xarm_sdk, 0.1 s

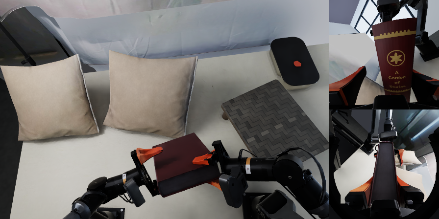R 111 -66 307, 16 82 -55, 76 25 61, 52. L 142 38 268, 30 -95 9, -68 -27 -68, 100. Camera 3 6 965, 42 2 -91, -9 -99 -7
right.set_servo_cartesian([110.5, -65.8, 307.2, 132.0, -35.4, 141.1])
right.set_gripper_position(443)
left.set_servo_cartesian([142.5, 37.5, 267.9, -82.9, -46.5, -167.8])
left.set_gripper_position(848)

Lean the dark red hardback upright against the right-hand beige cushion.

right.set_servo_cartesian([111.3, -63.9, 321.8, 128.4, -34.6, 143.7])
right.set_gripper_position(98)
left.set_servo_cartesian([142.2, 39.3, 238.0, -91.3, -49.0, -161.0])
left.set_gripper_position(850)
